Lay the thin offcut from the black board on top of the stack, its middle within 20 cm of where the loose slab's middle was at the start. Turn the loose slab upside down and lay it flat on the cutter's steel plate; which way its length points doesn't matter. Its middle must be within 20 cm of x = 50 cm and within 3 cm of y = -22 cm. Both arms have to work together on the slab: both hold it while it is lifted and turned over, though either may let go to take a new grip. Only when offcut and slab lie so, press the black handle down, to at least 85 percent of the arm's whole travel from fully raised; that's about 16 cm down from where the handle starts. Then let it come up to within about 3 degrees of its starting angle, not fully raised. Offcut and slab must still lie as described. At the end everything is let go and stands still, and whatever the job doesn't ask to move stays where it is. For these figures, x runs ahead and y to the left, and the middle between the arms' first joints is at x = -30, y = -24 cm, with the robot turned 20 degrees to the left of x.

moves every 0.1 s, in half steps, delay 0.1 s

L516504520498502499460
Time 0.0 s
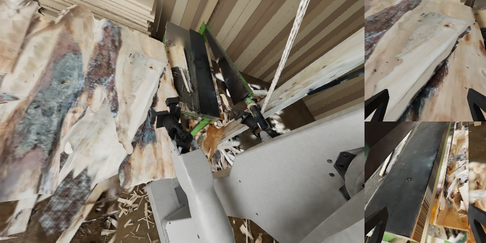C552 R641617367466537586592530524090e676593213 L521615341465535587593498538089e586607196

L529500545498502499460
L543502562498504499462
L542496570500502500482
L542500570498502499500
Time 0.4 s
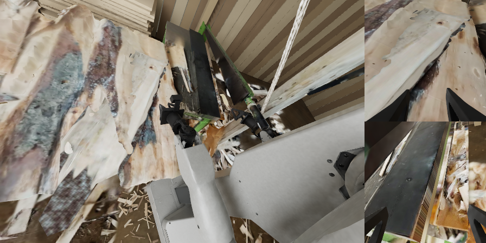C552 R641617367466537586592530524090e676593213 L527617348467537587593499536040e586609200

L526498546e483514534
L525496548501502498500e477514534
L531500555498504499500
L541504567496504498500
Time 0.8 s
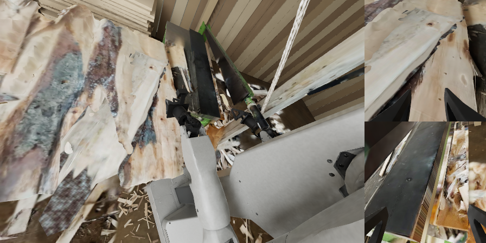C552 R641617367466537586592530524090e676593213 L533618357468540586594499535038e585611208

L528492551
L529490549501500498500
L533500555498502499500e487512547
L549504569496504498500e482512558
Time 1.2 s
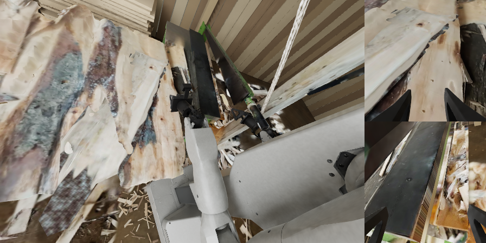C552 R641617367466537586592530524090e676593213 L539619366469542585594500534038e585614217

L532498548
L521490548500502500500
L527498555498502499500
L546506570496504498500e492508564
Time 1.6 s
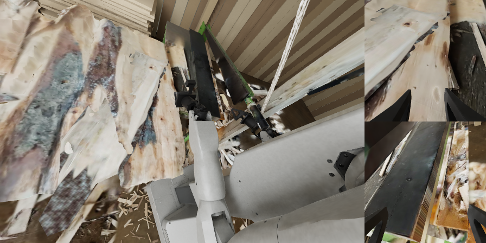C552 R641617367466537586592530524090e676593213 L545621375471545585595501532038e582615224

L537496551e486506544
L528490551501502498500
L527500555496500498500
L544512566493502497500
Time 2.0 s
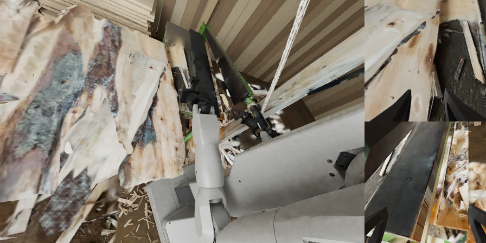C552 R641617367466537586592530524090e676593213 L552623384473548584595501530038e582616233

L542498550e487502547
L533494551499502497500e478502547
L529508556496504498500
L527522564491502501500
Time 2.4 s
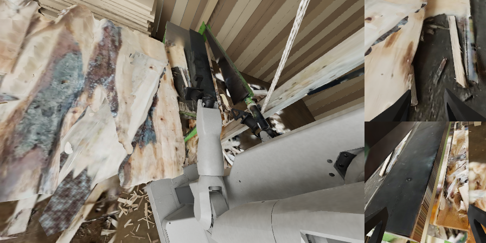C552 R641617367466537586592530524090e676593213 L560627393476552582596499528038e582616242

L529506545
L539498547497502497500e489496547
L531506546495502496500e479496550
L530518547493504497500
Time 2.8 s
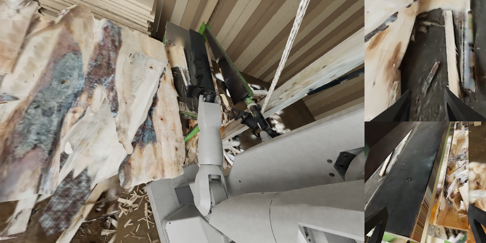C552 R641617367466537586592530524090e676593213 L566631401477557579596500528038e582615250

L512506542496500498500
L518502534e484494537
L522500529499502497500e476496531
L521496526499504497500
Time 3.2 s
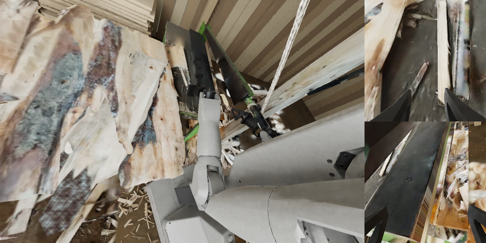C552 R641617367466537586592530524090e676593213 L570635407479561576596500527038e579614257

L498496521
L503498519500498500500e475496522
L511498520498500499500e469496522
L512496523
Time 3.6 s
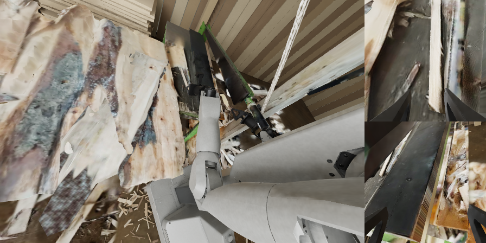C552 R641617367466537586592530524090e676593213 L573637409480563575596500526038e577614261

L496494520
L501494513
L504492510e487498510
L501490507e486498507
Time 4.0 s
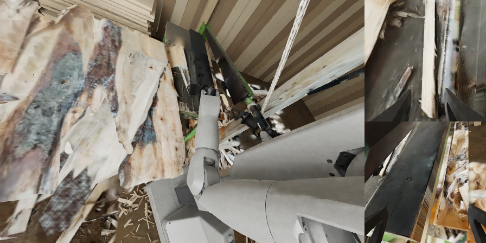C552 R641617367466537586592530524090e676593213 L573638411480564574597500526038e574614263

L503490508
L497490507
L499490508
L499490508
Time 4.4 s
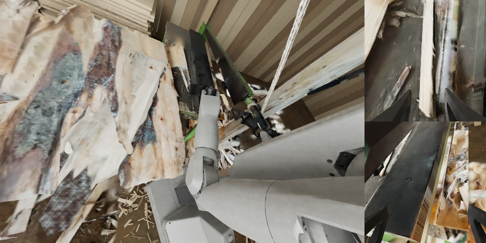C552 R641617367466537586592530524090e676593213 L574638411480564574597500525038e573614263

L499490508
L499490508
L499490508
L499492506
L501496503
hold
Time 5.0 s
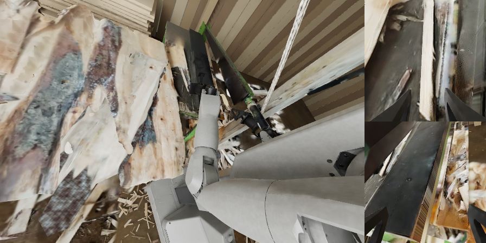C552 R641617367466537586592530524090e676593213 L573636412480563575597500526038e572613264

hold
L500504504498502499500
L497508507
L496508509
L496508509e469496513
L496510509e463496515
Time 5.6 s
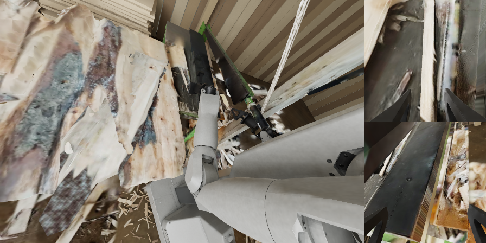C552 R641617367466537586592530524090e676593213 L573637413481564575597500525038e571613265

L492508509
L485510509497500501500
L495512507
L498510506e476496511
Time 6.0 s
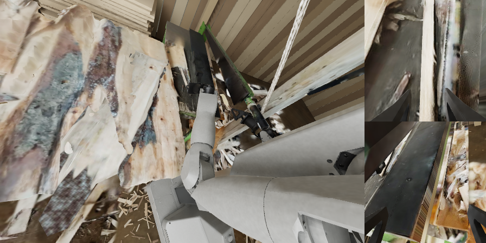C552 R641617367466537586592530524090e676593213 L572639415481564574597500525038e567612267

L500512504e470496509
L496512505
L488512503
L496512500
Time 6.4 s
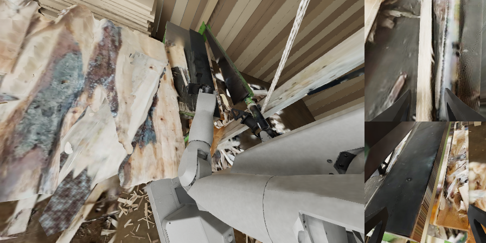C552 R641617367466537586592530524090e676593213 L573642416482565574597499524038e564612269

L500510500
L500508500e483498504
L498510499e480498502
L498512499
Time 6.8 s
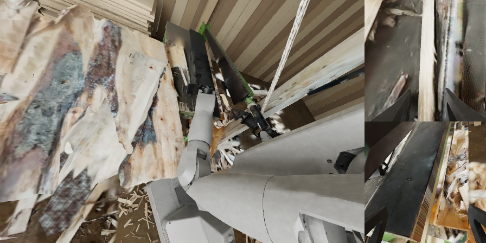C552 R641617367466537586592530524090e676593213 L572643416481564574597500525038e563612269

L496514498
L500500500
L500500500500500500500
hold
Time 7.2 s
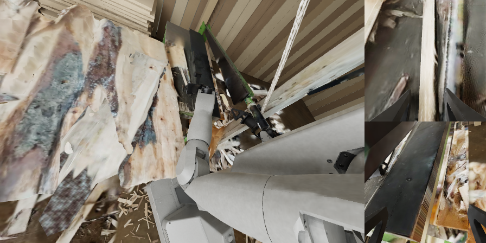C552 R641617367466537586592530524090e676593213 L572643416481564575597500525038e561612269

hold
L501504498500500500462
L501506498500500500462
L501506498500500500475
L501506498500500500480
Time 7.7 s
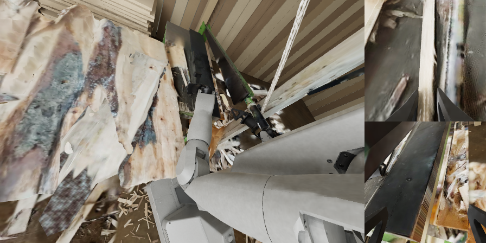C552 R641617367466537586592530524090e676593213 L572643416481564575597500525021e561612269

L501506498498502499480
L501504498498502499480
L501504498
L501504498
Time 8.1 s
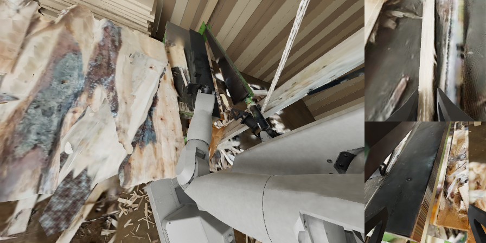C552 R641617367466537586592530524090e676593213 L572643416481563575597499525021e561612269

L501504498
L501506498
L501504498
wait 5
L495478496506502502490
L489454491513504505490
L471432470519506506490
L459422452521510507490
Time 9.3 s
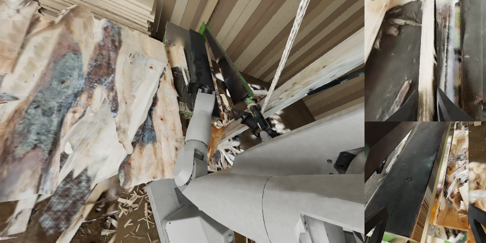C552 R641617367466537586592530524090e676593213 L571637416482560578597499522021e557612267

L453452432515510506490
L451482427508508506490
L456492429506508502490
L460494431504508502490
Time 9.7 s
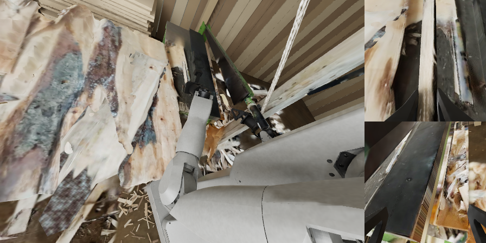C552 R641617367466537586592530524090e676593213 L562629403487552585599500515021e544612252

L457490432504508502490
L457492432504508502490
L458494430504508502490
L461496429502508501490
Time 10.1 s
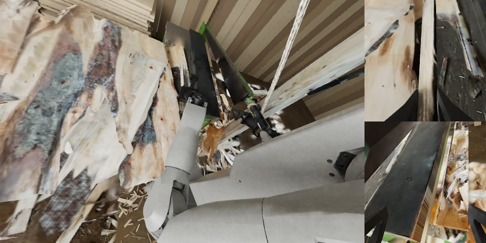C552 R641617367466537586592530524090e676593213 L555627392492550586600500509021e535610240

L461496429502508501490
L460496431502508501490
L460496431502508501490
L462496430502508501490
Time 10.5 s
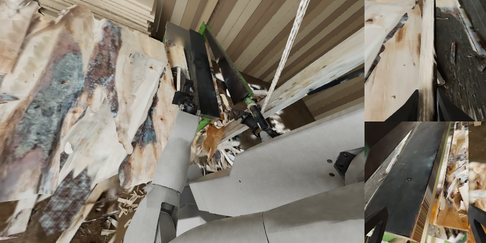C552 R641617367466537586592530524090e676593213 L548627379497549587600500503021e524605226

L462498430503510503490
L463498428501510503490e461460423
L461498429501508503490e465456424
L462498430502508501490
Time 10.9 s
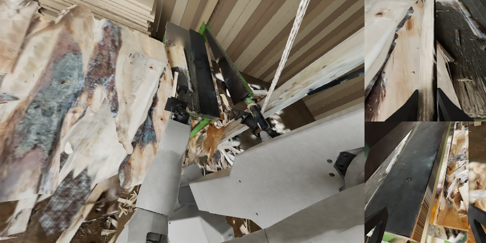C552 R641617367466537586592530524090e676593213 L538626365502548588600500497021e514596211

L472504427500510500490
L464504426499508502490
L460504431498508504490
L467508429495510502490
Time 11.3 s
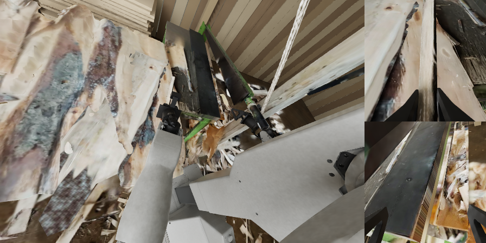C552 R641617367466537586592530524090e676593213 L532627351508548588600500490021e506585199

L464510431495510502490
L479506456497506501490
L484520467490504502490e489476480
L488526471487504501490e494484489
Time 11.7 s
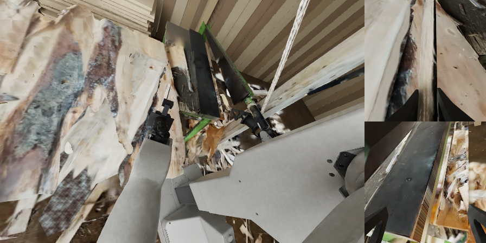C552 R641617367466537586592530524090e676593213 L526629342512551585599501486021e500575192

L481524472486502503490
L479520478490502504490
L485522479490504502490
L492512488
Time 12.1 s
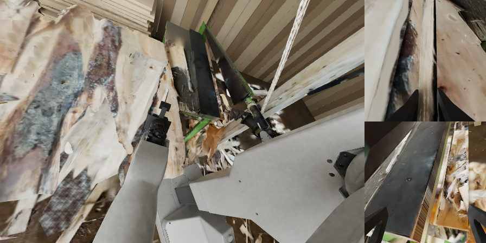C552 R641617367466537586592530524090e676593213 L524633338513557581599501483021e498573191

L492508492495500502490
L494508493495500502490
L493510491493500501490
L492510492493500501490
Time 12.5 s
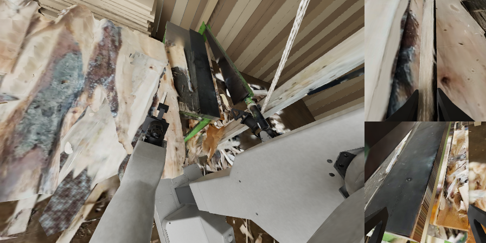C552 R641617367466537586592530524090e676593213 L523635336514560579598500483021e497571190

L494510493493502501490
L494510493
L495504496
hold
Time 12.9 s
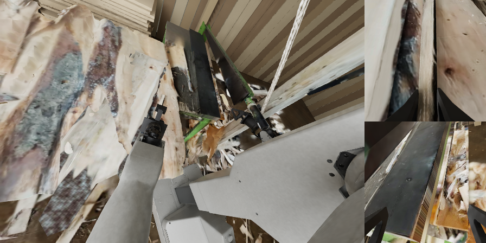C552 R641617367466537586592530524090e676593213 L521637334514564576598500482021e496570190

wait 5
L502504501
L502508501
L502510501
L500512500
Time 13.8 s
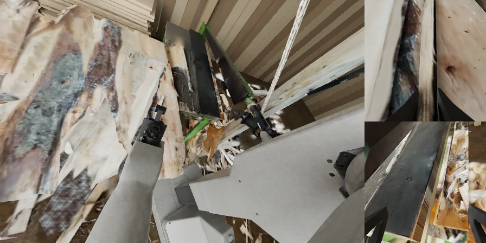C552 R641617367466537586592530524090e676593213 L521638334514564575598500482021e496570190

L500510500
L501512498
L501512498
L500500500
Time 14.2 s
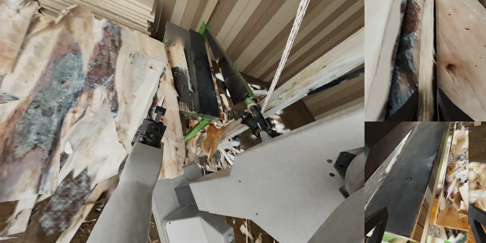C552 R641617367466537586592530524090e676593213 L521639334514564576598500482021e496570190

hold
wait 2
L501504498500500500516
L500502500500500500516
L500502500500500500514
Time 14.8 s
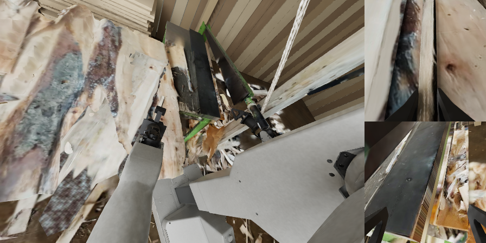C552 R641617367466537586592530524090e676593213 L521639334515564576598500481027e496570190

L496502500
L496502500
L496502500
L496502500
L496492498503496499500
L495482496505492498500
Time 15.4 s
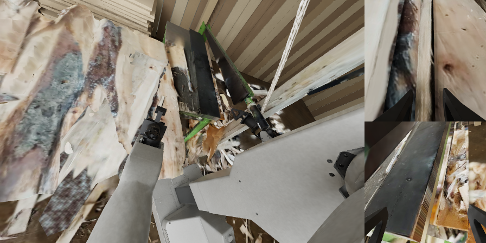C552 R641617367466537586592530524090e676593213 L521639334514564576598500481034e496570190

L499452493514484493500
L510430487521478487500
L509438473522480483500
L507468473514488487500
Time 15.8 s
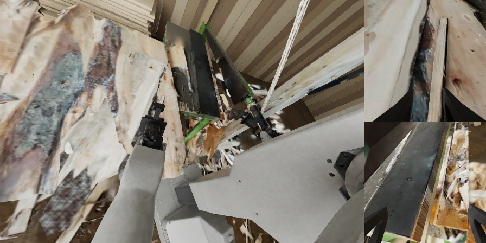C552 R641617367466537586592530524090e676593213 L518628334506554584600498494034e498568185

L493470466513484486500
L473470460514482482500
L456466455519482482500e535474439
L458490445512486481500e541478439
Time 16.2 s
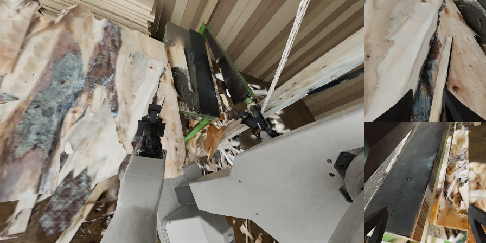C552 R641617367466537586592530524090e676593213 L513621329500545589599490505034e502565177

L454498439511486479500e550484439
L450500440510484481500
L452502445511486483500
L455500448511488483500
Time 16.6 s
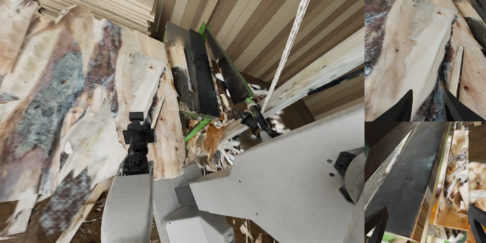C552 R641617367466537586592530524090e676593213 L502619320496537593596477513034e510562167

L448500448511488483500e581524458
L447498451511488485500e594538464
L444498448512486481500e603546468
L439498444513484479500e598542474
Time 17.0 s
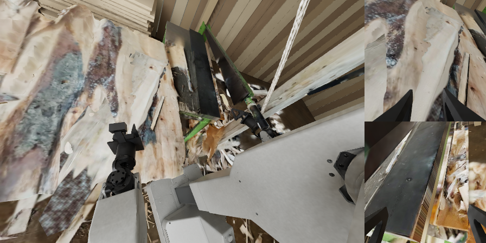C552 R641617367466537586592530524090e676593213 L493618311493531595593466518034e521564160

L436494447513482484500
L445496451511484483500
L450496455511488483500e576542500
L445492455513488486500e583554509
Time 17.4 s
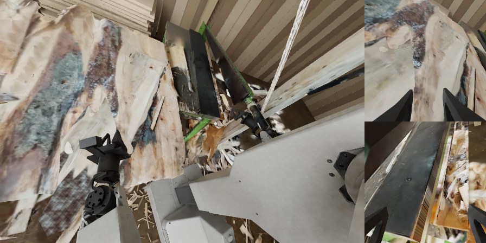C552 R641617367466537586592530524090e676593213 L481618301486525596585454524034e535570157

L441494449513486484500e590558514
L442496447514484482500
L440494451513484484500
L450492453513488484500e553540523
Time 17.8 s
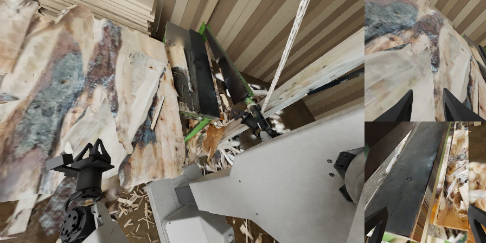C552 R641617367466537586592530524090e676593213 L469617291479520596577443529034e548578159

L452490449513488484500e561548530
L449490446515484485500e564552534
L460502440514484482500
L469498441514488482500
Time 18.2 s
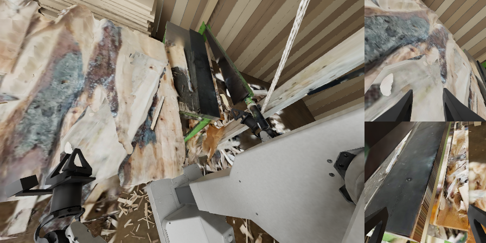C552 R641617367466537586592530524090e676593213 L459616281472515595568433531034e557584163

L467492440513488484500e544528523
L476496433511488485500e557534529
L490504426514486482500
L504510434514488482500
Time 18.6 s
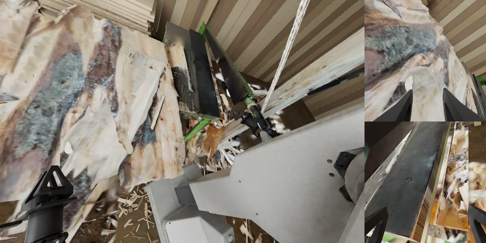C552 R641617367466537586592530524090e676593213 L452615268466511593558424531034e564588165

L507506431511490485500e560516517
L513502423508490486500e568516520
L518504427510490487500
L529514436511492485500
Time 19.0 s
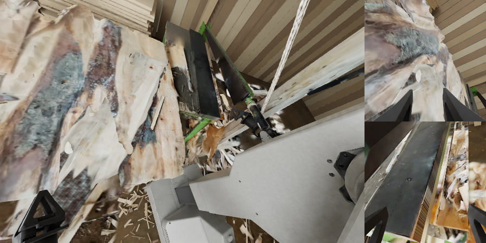C552 R641617367466537586592530524090e676593213 L453617253460510591547417530034e575590168

L525508430509492484500e557504513
L519502425508492486500e554504516
L518504427509490489500
L525514447507492488500
